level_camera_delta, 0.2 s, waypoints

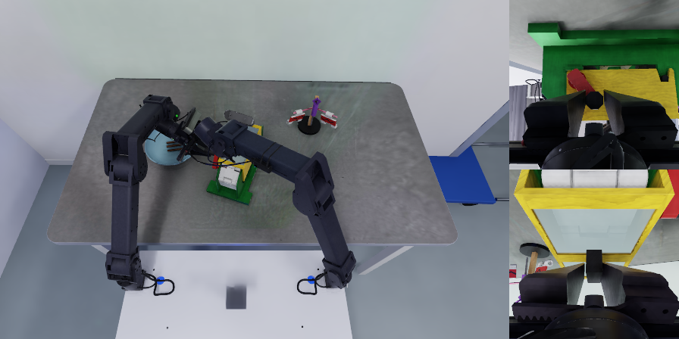R -31 761 574, 22 72 66, -95 0 32, 16. L -140 811 564, 82 50 -26, 31 -2 95, 19. Camera 928, 2 85 52, 100 -2 0

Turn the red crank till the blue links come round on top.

R503526486487497496485 L496485470495502501488
